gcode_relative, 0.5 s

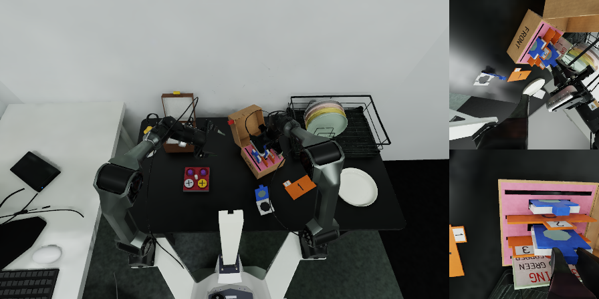R 397 -187 143, 14 7 -99, 87 46 16, 16. L 343 24 266, 11 -73 -67, 73 -40 55, 77. Camera -167 10 1078, 51 -2 -86, -5 -100 -1

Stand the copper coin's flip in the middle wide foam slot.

T1 G91 G1 X0.0 Y0.2 Z-7.7 A-0.1 B-0.6 C-0.4 S0.0
T2 G91 G1 X0.0 Y0.0 Z0.0 A0.0 B0.0 C0.0 S77.9
